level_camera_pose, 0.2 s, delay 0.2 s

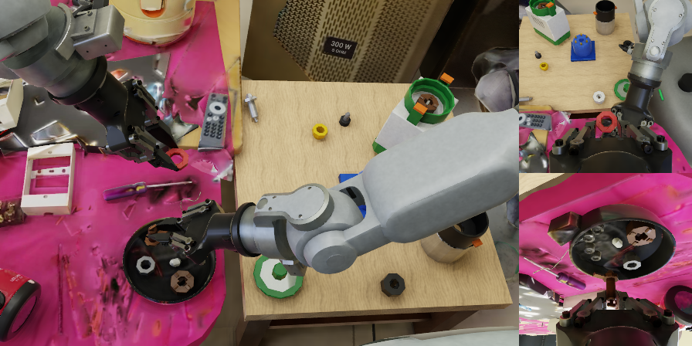R -51 798 365, -73 64 24, -31 0 -95, 13. L -26 629 397, 54 84 3, 6 0 -100, 29. Camera 869, 12 85 51, 99 -14 0
R487700341427564524469500405013 L493657349554584503506500400029

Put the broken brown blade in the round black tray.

R487704341427565523469500405000 L493657349554584503506500400000
